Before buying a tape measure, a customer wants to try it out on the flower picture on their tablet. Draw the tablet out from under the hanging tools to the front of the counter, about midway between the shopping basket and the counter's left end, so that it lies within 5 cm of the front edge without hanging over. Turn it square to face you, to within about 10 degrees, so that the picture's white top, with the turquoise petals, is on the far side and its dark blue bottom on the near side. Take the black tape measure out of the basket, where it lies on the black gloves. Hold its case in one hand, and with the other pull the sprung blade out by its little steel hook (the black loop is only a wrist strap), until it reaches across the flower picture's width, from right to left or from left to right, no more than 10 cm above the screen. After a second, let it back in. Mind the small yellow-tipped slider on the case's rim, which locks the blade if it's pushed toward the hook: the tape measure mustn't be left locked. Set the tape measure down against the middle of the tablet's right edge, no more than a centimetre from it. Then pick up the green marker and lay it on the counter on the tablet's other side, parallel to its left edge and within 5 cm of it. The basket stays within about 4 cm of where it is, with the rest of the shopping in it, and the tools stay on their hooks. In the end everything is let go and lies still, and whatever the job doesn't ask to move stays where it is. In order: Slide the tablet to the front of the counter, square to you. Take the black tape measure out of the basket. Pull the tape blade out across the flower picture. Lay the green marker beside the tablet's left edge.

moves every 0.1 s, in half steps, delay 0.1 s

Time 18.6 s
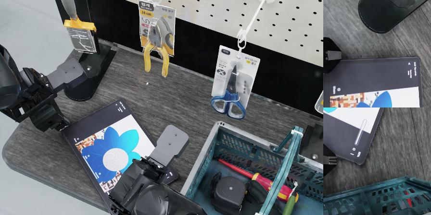C557 R502734344520594528581500442000e529649259 L443732387523595520551505414000e384637325

R508492534493488508500 L475504461494502501500
R500500500500500500500 L500500500500500500500
R500500500500500500500 L500500500500500500500
L503496496
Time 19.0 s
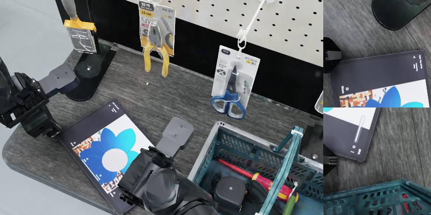C557 R503734345518595525583500444000e529647262 L440732384523596519551504414000e380637324

R500496504 L496500495
R497496504
R497496504
R497496504
R497490504 L500492500500498500500
R499482503 L498482501499496498500
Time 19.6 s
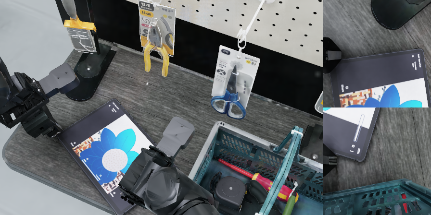C557 R503734345518595525583499444000e529646262 L440732383523596518551504414000e380636324

R498470501499502503500 L507468505500490496500
R498462501500506504500 L514460511501484493500
R476468496498508510500 L550470516502474486500
R459478489497512512500 L576484524501464484500
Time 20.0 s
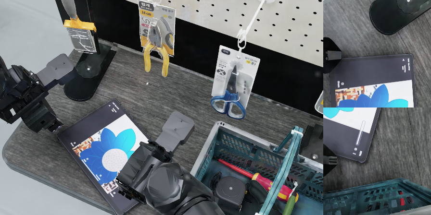C557 R502728345516596524582500443000e530646262 L443726385525595521560502420000e380636324

R436492478494514516500 L596498520498458481500
R420500472493516519500 L599500526499456479500
R416504469493516519500 L602504527499460480500
R417504467495514518500e479514493 L602506527500462482500
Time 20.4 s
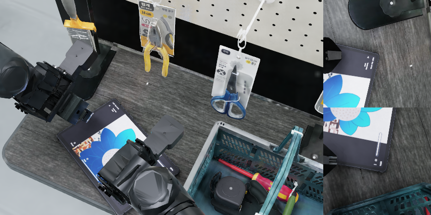C557 R492726341509598519576505435000e528649260 L459725389529591529578495438000e391642323

R418506468494514516500e480512496 L604504528500464482500
R421508469494510512500 L600502528498466483500
R438506477496508511500 L575502522498474487500
R455506480497506508500 L553500517500482491500
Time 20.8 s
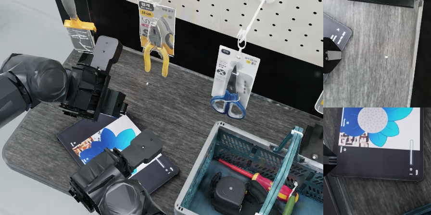C557 R474727335500599515567511427000e523652259 L481726395531588537591484462000e410645321

R480502490 L521500512501492497500
R489500496e503494505 L508498503
Re505492506 L500498504
R504498503
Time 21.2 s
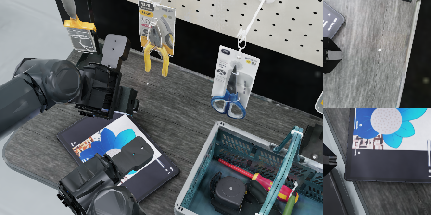C557 R470728333497599514565512425000e521653258 L485726396532587539592481467000e416644321

R504498503
hold
hold
R502512499 L512508506
R503524496 L520518515499498498500
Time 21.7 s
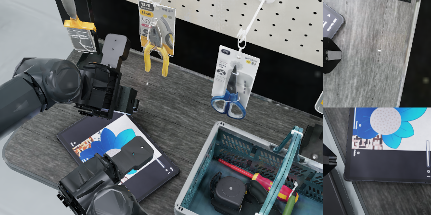C557 R470728333497599514566512426000e521653258 L485726397531587539592481467000e416644321

R505528497 L513524509
R501528497 L499524503
R503518501 L491518495
R504508503e504488513 L492508493
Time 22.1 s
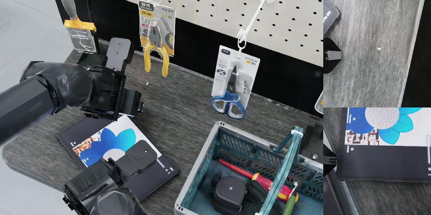C557 R472733334498599515565513425000e521653259 L488731398532587539592481467000e424641322

R512502501499488498500e520482515 L479502497503514505500
R525500501502476495500 L462504500504528509500
R527500500502474495500 L452502506505532511500
R526500503502476495500 L447504505506532513500
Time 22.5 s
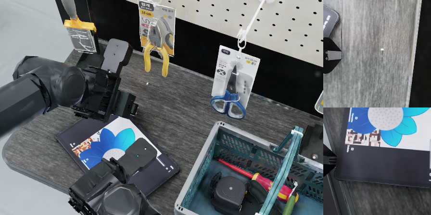C557 R473733333497599514573512433000e523650261 L484731398534587536588484455000e419641323

R523500507502474495500 L444506503507532514500
R524500508503474492500 L445506500506534513500
R524498513503476492500 L446506499506534513500
R522498514502474495500 L448508503506532513500
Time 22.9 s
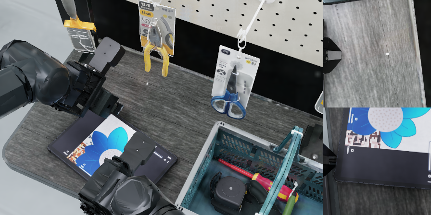C557 R477734334497599515585510448000e526646263 L475731398537587532575493434000e411640325

R522498518502474495500 L449508500506534513500
R518498520504476494500 L451506499505530511500
R511496514502486495500 L465506497503518507500
R506494504 L484504499502508504500
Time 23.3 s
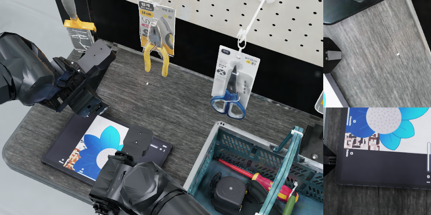C557 R480734336498599515593508464000e527643267 L466731399537589528560500420000e404639327

R499494498 L498500501
R497474495 L499476503
R497454495 L501452506
R498466501 L502462508
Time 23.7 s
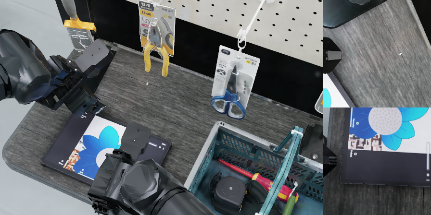C557 R480730335499599515594506465000e528642267 L465729399536589527558501418000e402638328

R500488504 L503484505
hold
hold
hold
